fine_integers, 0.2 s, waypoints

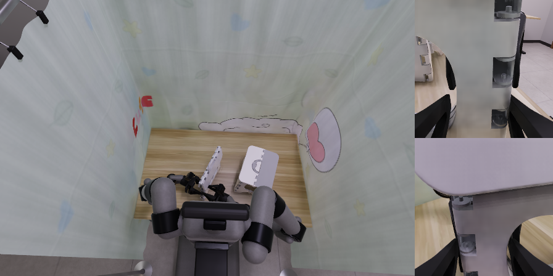R 235 39 117, 38 92 -8, 91 -39 -16, 45. L 242 53 92, -39 -92 -1, -91 38 13, 48. Camera -119 22 1350, 49 2 -87, 5 -100 1
23514,3879,11661,-16081,-8962,-13331,4535,24213,5273,9227,9938,-13073,8101,4792

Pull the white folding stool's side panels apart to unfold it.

23761,3938,12407,-15900,-8949,-13557,4566,24225,5275,9229,9940,-13074,8105,380
